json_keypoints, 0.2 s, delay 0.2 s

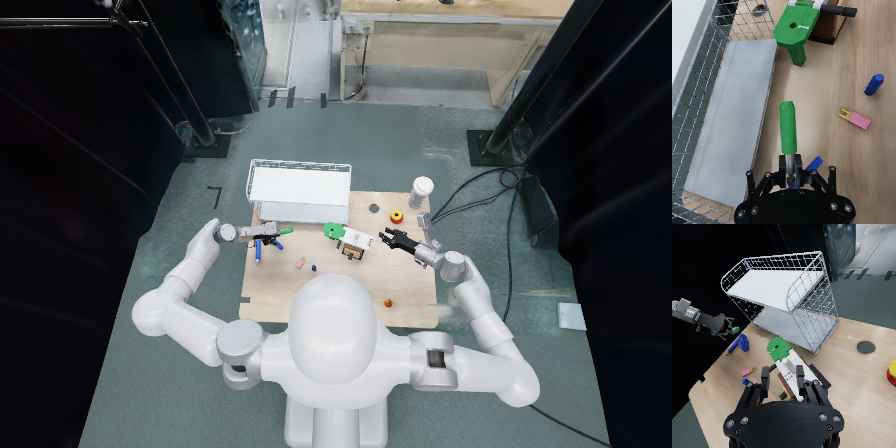R 423 -164 270, 56 75 -35, 62 -66 -42, 32. L 467 258 125, 31 -59 -74, -95 -20 -25, 10. Camera -17 -4 1415, 38 2 -92, 3 -100 -1
{"right": {"points": [355.6, -253.6, 312.6, 406.8, -146.4, 281.4, 439.4, -181.2, 259.5]}, "left": {"points": [429.3, 328.9, 213.7, 452.7, 254.6, 121.2, 481.5, 260.6, 128.6]}}

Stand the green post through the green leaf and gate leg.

{"right": {"points": [400.2, -181.7, 348.6, 430.1, -63.9, 330.8, 465.5, -89.1, 301.1]}, "left": {"points": [401.0, 264.0, 239.1, 411.0, 172.5, 161.5, 430.6, 173.6, 165.3]}}
